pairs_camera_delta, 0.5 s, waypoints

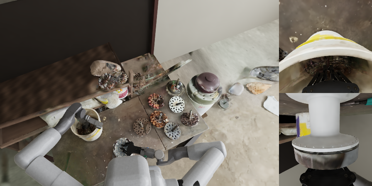R -114 356 1107, -94 -9 34, -26 84 -48, 15. L -362 236 1201, 1 50 86, -30 83 -48, 7. Camera 1276, -1 -50 -87

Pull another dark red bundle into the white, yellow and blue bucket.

R: position x=+0 y=-1 z=+0 rotation rx=+0.1 ry=-0.2 rz=+0.1 grip=-15 | L: position x=-1 y=+7 z=+15 rotation rx=+0.2 ry=+0.0 rz=+0.0 grip=-7
